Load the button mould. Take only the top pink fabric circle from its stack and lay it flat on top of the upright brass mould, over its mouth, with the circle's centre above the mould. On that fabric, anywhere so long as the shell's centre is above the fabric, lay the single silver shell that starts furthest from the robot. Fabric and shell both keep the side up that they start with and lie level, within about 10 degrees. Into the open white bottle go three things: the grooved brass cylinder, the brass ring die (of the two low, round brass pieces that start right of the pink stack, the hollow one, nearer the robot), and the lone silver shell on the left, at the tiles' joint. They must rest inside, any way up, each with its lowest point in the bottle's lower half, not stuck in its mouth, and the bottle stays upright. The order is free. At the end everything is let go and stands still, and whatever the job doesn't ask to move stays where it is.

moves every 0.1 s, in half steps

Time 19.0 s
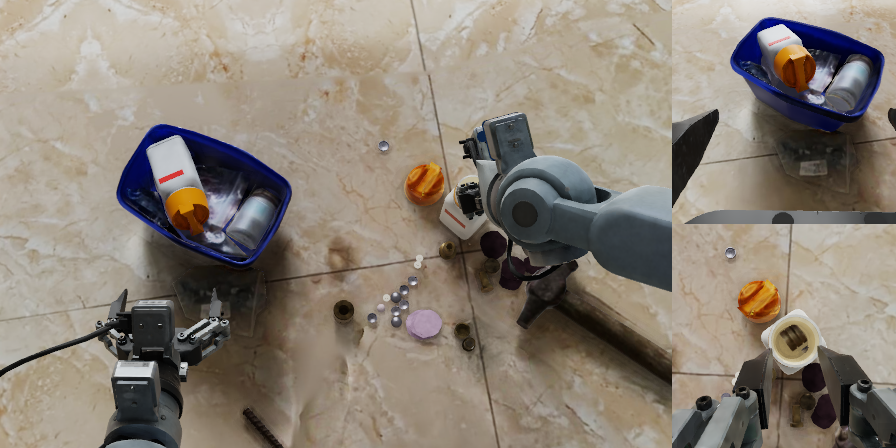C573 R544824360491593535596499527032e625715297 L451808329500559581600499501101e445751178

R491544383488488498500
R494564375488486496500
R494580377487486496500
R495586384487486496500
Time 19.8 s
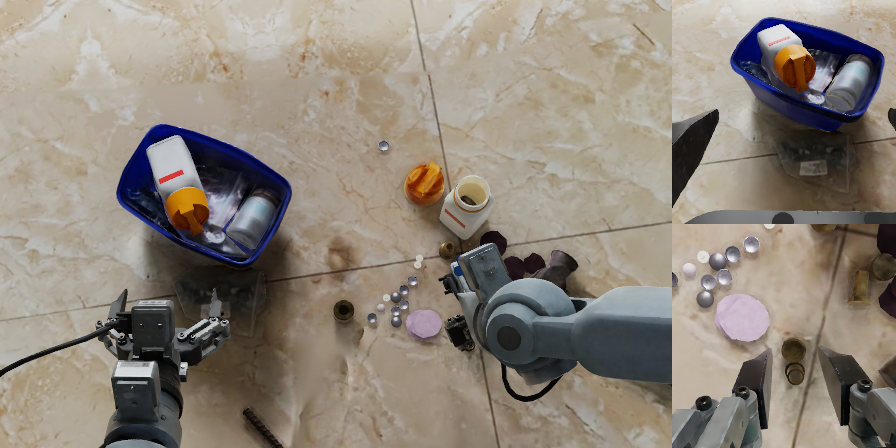C573 R542849324490597521591500541032e623725292 L451808329500559581600499501101e445751178

R504524490
R505510495
R504502501
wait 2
R502518500
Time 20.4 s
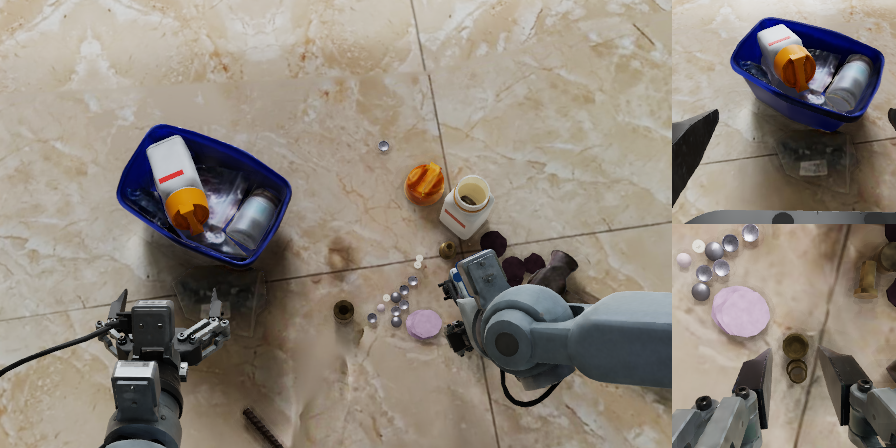C573 R542852324491597521591500541032e622726292 L451808329500559581600499501101e445751178

R502532500
R505534497
R507530497
R504522499
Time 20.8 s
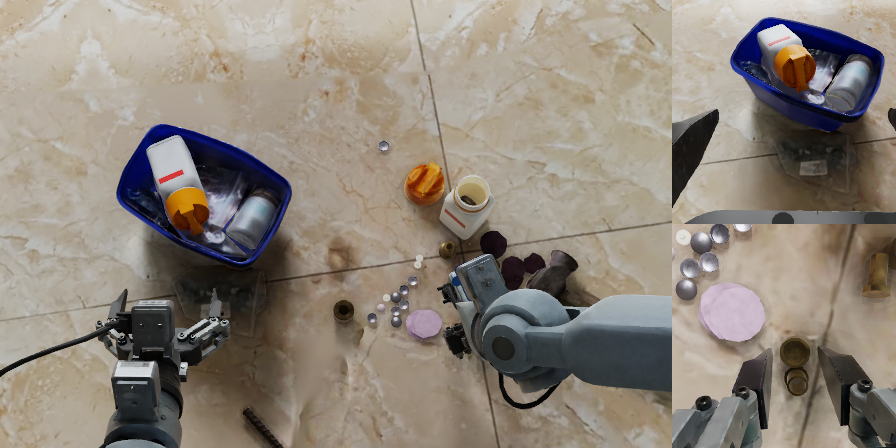C573 R542857324491597521591500541032e620728292 L451808329500559581600499501101e445751178

R502518498
R500510498500500500479
R500504498500500500479
R500502498500500500485
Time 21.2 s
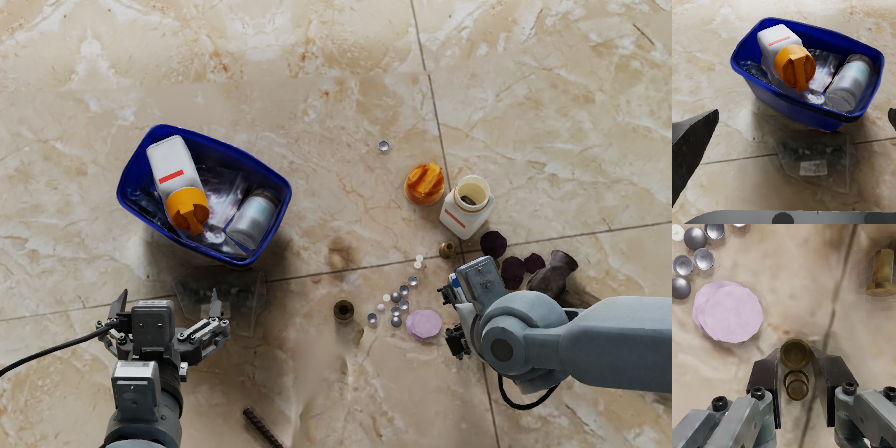C573 R542859324491597521591500541021e620729292 L451808329500559581600499501101e445751178

R500502498500498500491
R500502498500498500491
R500502498500500500491
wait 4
R502478500
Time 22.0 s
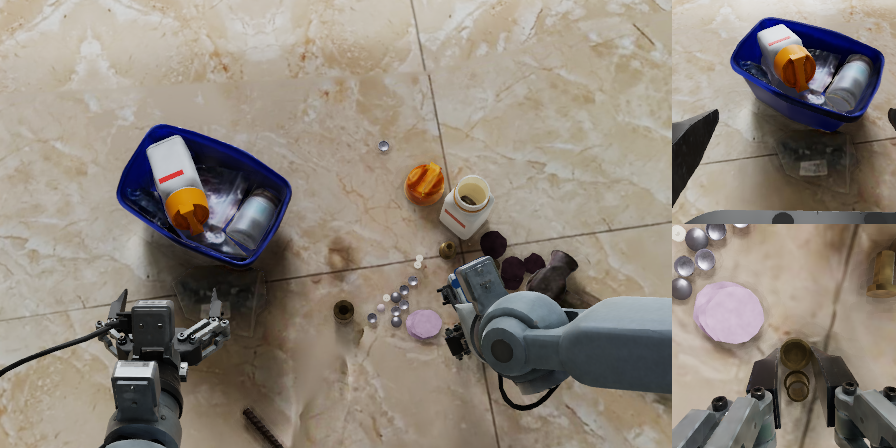C573 R542859323491597521591500541021e620728292 L451808329500559581600499501101e445751178

R502454502500504500490
R497412518506512501490
R491384531510516504490
R486374546511518506490
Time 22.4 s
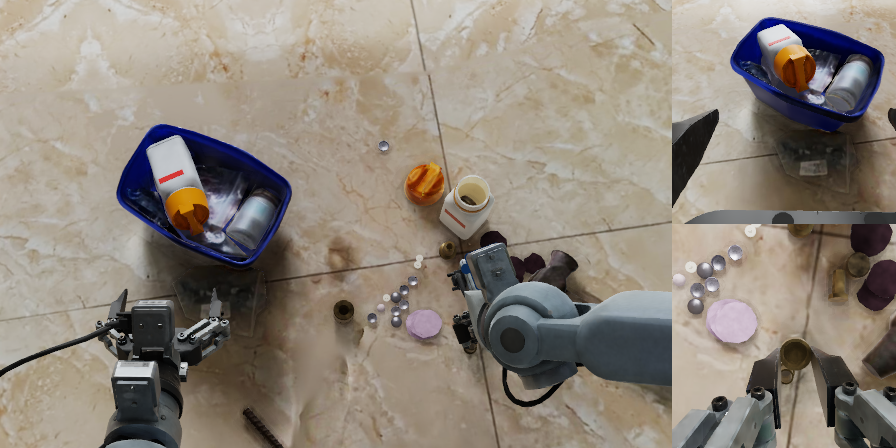C573 R544846325494597524594498534021e625724291 L451808329500559581600499501101e445751178

R490376559511522506490e530476489
R490390582511522506490e517486495
R494406596511522506490
R499442615512522504490
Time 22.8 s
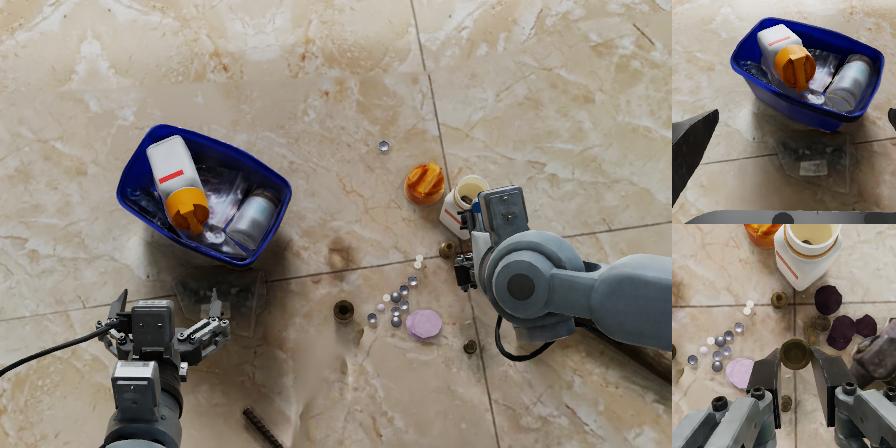C573 R544824342496595531599499517021e628720291 L451808329500559581600499501101e445751178

R501468628512522504490
R506496610510520502490
R507510594510516502490e470524511
R504516563506510501490e477522504
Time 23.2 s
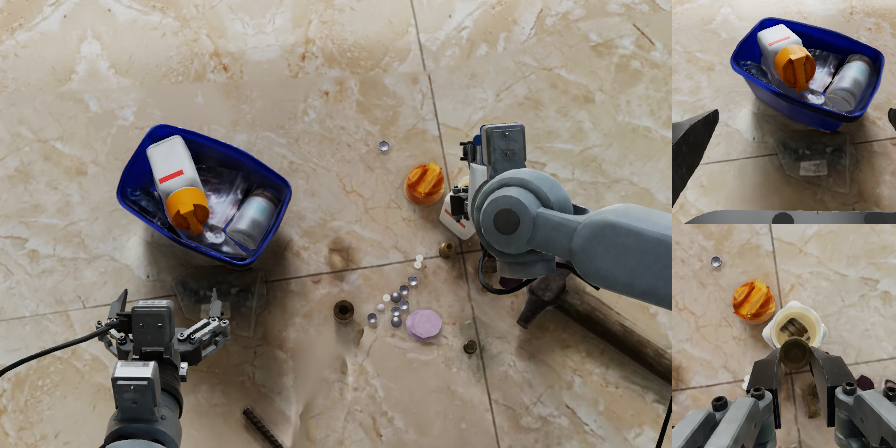C573 R544824361498593537600500505021e623722295 L451808329500559581600499501101e445751178

R506516539
R503506521
R502498511
R497494506
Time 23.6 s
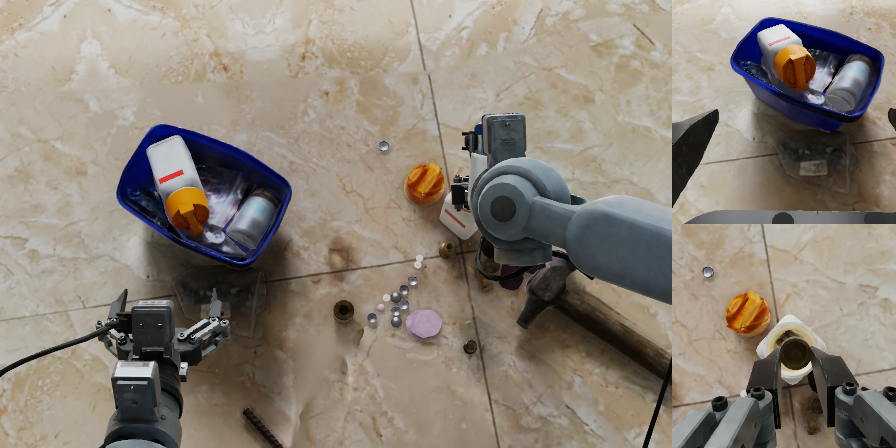C573 R545826364499593537600500504021e621723295 L451808329500559581600499501101e445751178

R497494506
R497494506
R497494506
R497494504
R497496504
R498496502
R500498502
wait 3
R499518504
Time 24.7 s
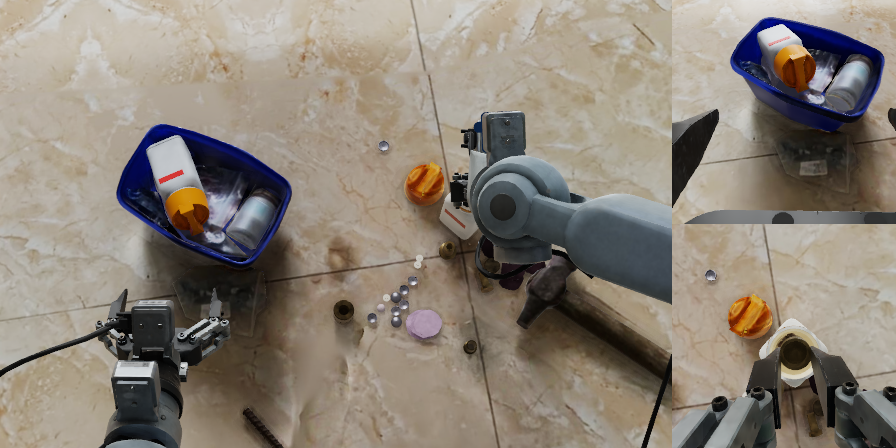C573 R544825365499593538600500504021e621723296 L451808329500559581600499501101e445751178

R499536508
R504542501
R507538495
R505522495498500500514
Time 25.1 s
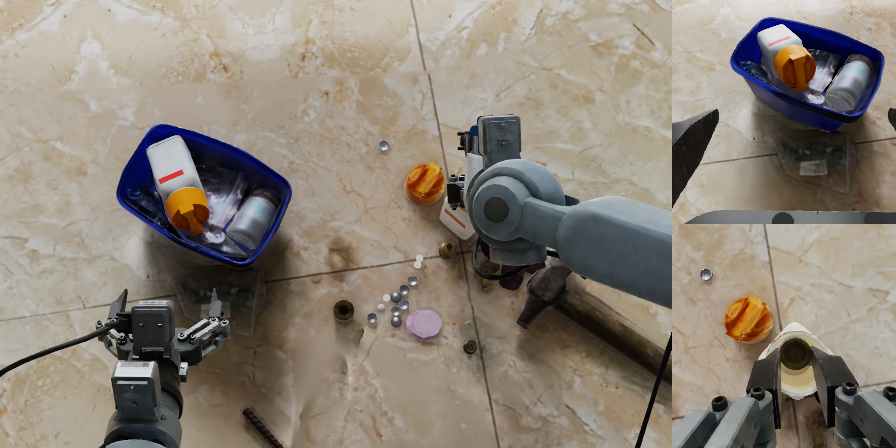C573 R544831366498592538600500504022e619725296 L451808329500559581600499501101e445751178

R503510496498500500507
R505506497
R505506497
R503504496
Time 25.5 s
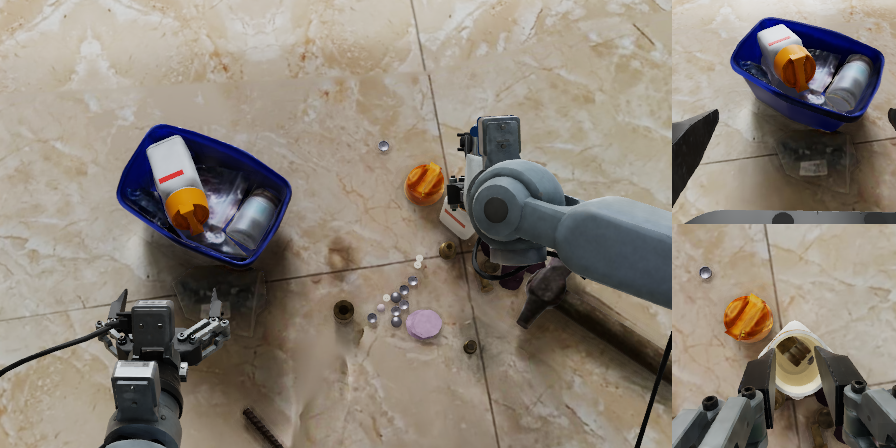C573 R544832366498592538600500504028e619725296 L451808329500559581600499501101e445751178

R503504496
R503482496500500500514
R503458496500500500514
R493450491500502500510
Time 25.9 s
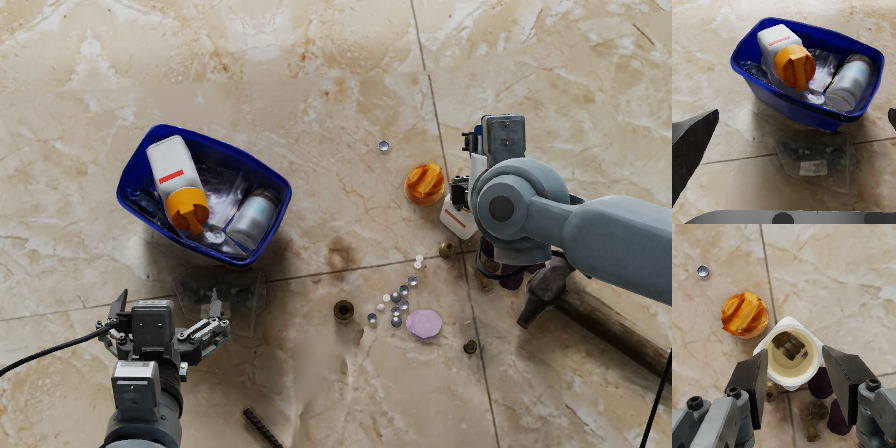C573 R545828365499593537600499503039e620725295 L451808329500559581600499501101e445751178

R486454486502504500500
R472488447504512503500e497528479
R466518415504522503500e487550469
R455556383500524502500
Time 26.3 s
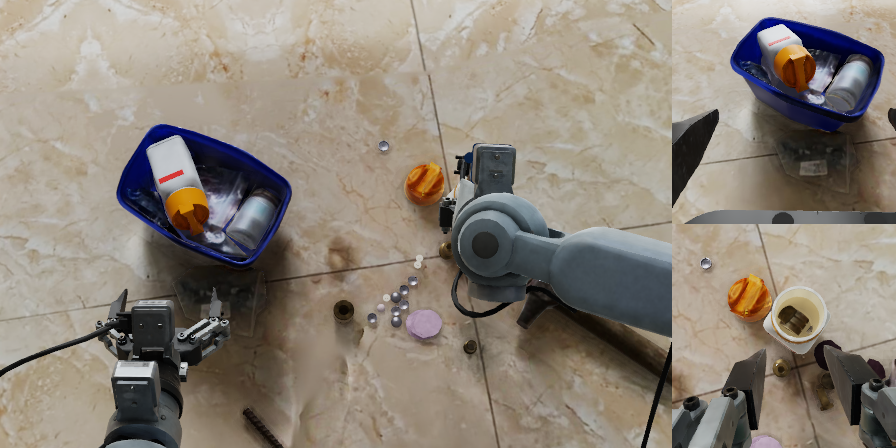C573 R541827355504592540600499491041e618730292 L451808329500559581600499501101e445751178

R452568385502526500500
R458582388500526500500
R461590392500526500500
R479586417500524498500
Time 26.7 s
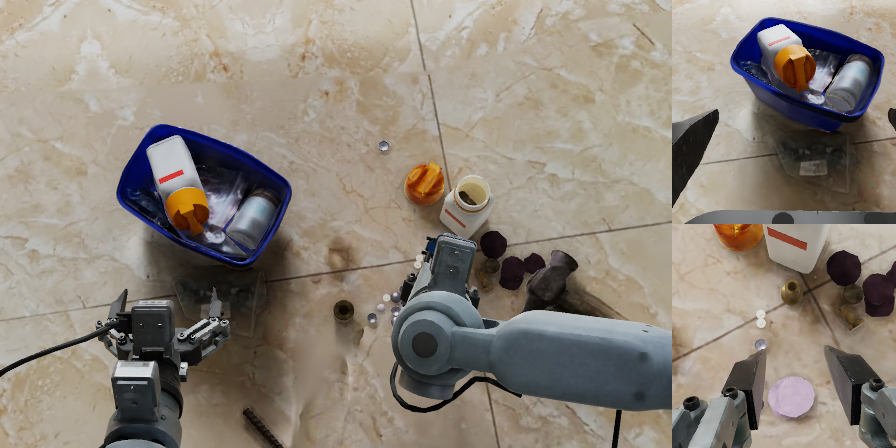C573 R533842335512591541596500472041e609743285 L451808329500559581600499501101e445751178

R483578434500520500500
R494558463500512498500e471536467
R496544475e480524476
R500520490
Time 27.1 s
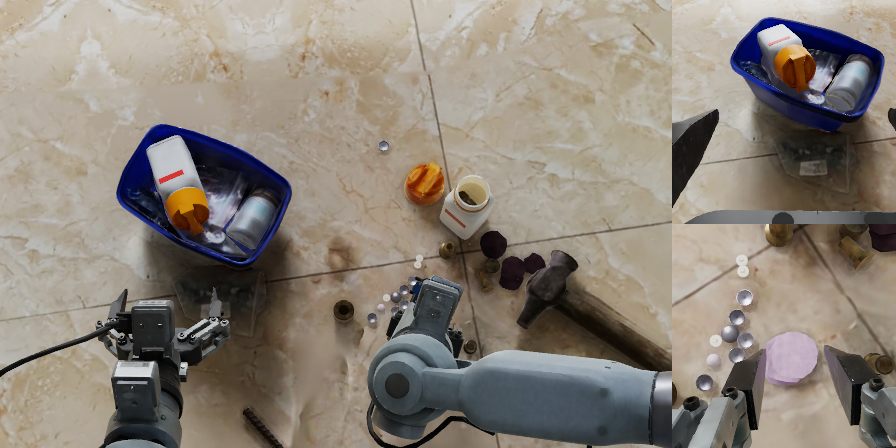C573 R531853327515591539594500465041e602749280 L451808329500559581600499501101e445751178

R500506498
R500500502
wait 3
R500514500
R500530500
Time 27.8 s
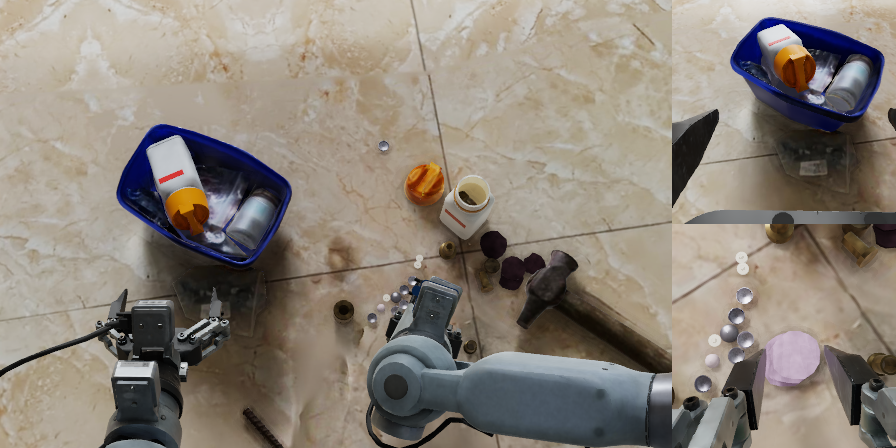C573 R530855327515591540594500465041e602750280 L451808329500559581600499501101e445751178

R505530497
R505522497
R502510498
R500504498
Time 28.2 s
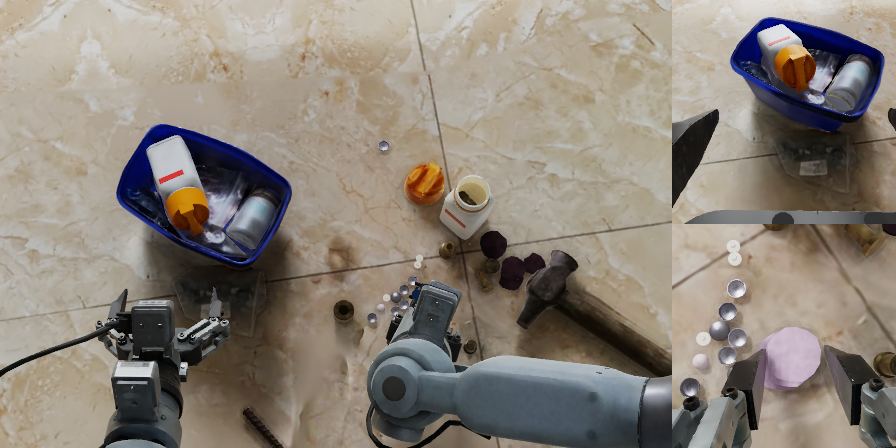C573 R531858327515591540594500465041e600751279 L451808329500559581600499501101e445751178

hold
hold
R500502498
R500504498
R500504498
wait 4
R502502498500500500487
R502502498500500500487
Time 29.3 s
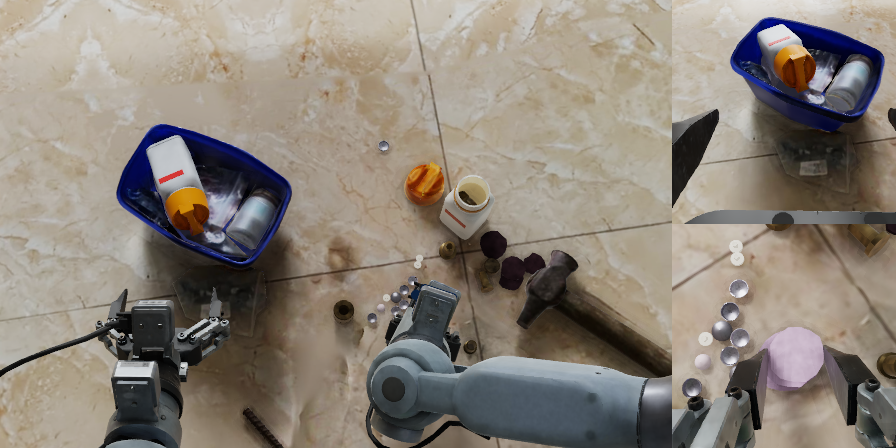C573 R530858327515590540594500465036e600751279 L451808329500559581600499501101e445751178

R502502498498502500491
R503502496498502500495
R502502498500500500495
R502502498500500500495
R502502498500500500505
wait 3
R498480500500498500500
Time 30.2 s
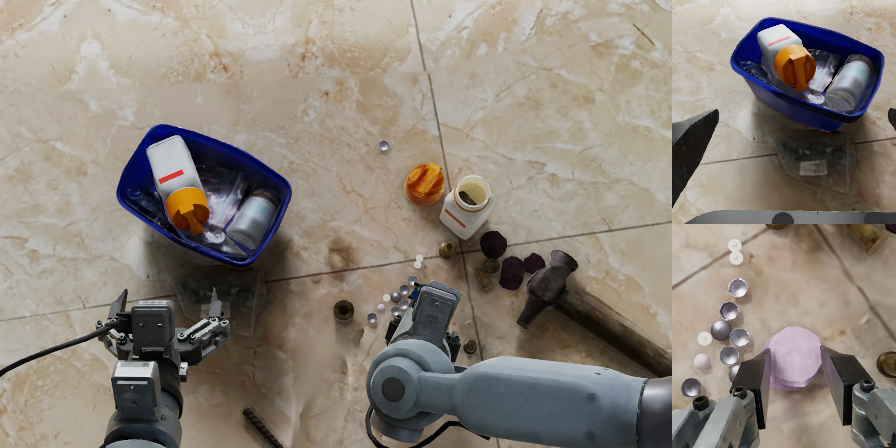C573 R531858327515591540594500465034e600751279 L451808329500559581600499501101e445751178

R494458499498496500500
R449440502500480502500
R410430505502468502500
R394452503502466502500
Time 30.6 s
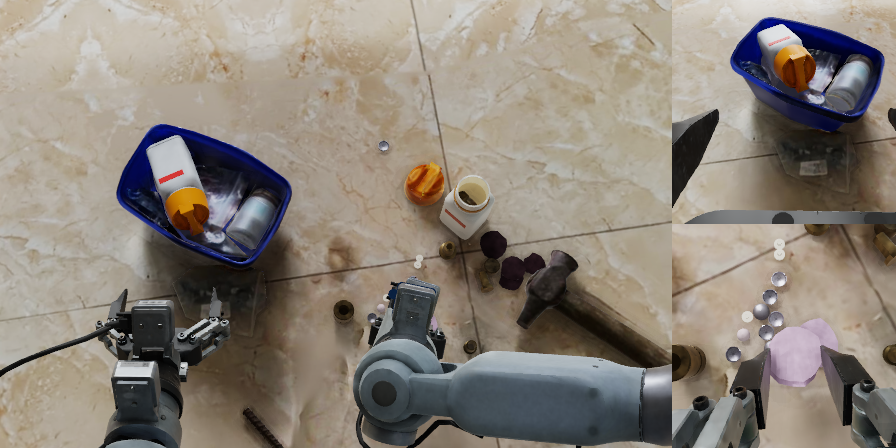C573 R521849325510591540598499479034e599749282 L451808329500559581600499501101e445751178

R394474503502468502500
R426496504502478502500
R454506507502488500500e470508499
R482506509e485508495
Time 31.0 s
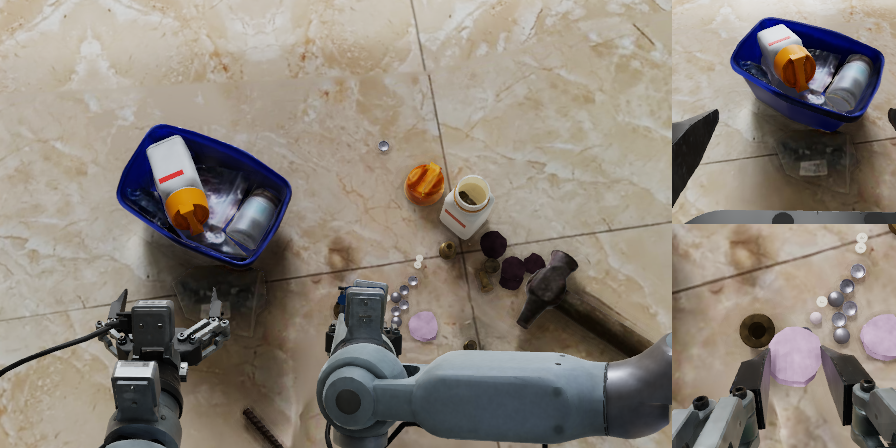C573 R508848325504591541600499493034e592750285 L451808329500559581600499501101e445751178

R489500504
R497496508
R497496506
R497496506
R497496506
